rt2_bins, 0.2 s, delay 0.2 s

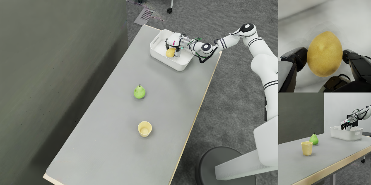R 466 -197 38, 5 -9 -100, 88 -46 8, 58, tips 32 29 155, 30 111 163, 7 68 91, -12 70 87, -32 71 81. Camera 283 697 1111, 20 -43 -88, -90 -45 1

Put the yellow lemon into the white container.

0 128 128 128 128 128 128 39 128 127 128 128 129 128 128 128 128 128 128 128 128 128 128
